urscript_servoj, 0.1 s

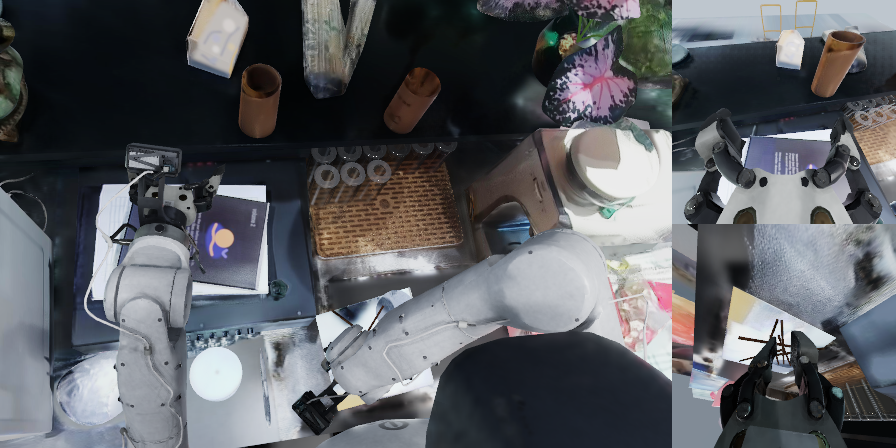R joints 32 -99 -51 -116 -9 -8 39, 232 -35 50, 6 -6 -100, 79 62 1, 18. L joints 72 -84 -92 -116 76 -5 -52, 561 236 295, 95 -16 -27, -16 -99 2, 120. Camera 163 188 1072, 33 -23 -92, -13 -97 20
servoj([0.5523, -1.7294, -0.8854, -2.0192, -0.1655, -0.1422, 0.6793]) # right
rq_move(216) # right
servoj([1.2529, -1.4625, -1.6067, -2.0332, 1.3231, -0.0954, -0.9163]) # left
rq_move(0) # left

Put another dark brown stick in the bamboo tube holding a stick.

servoj([0.4831, -1.7450, -0.9173, -1.9786, -0.1918, -0.1238, 0.6756]) # right
rq_move(214) # right
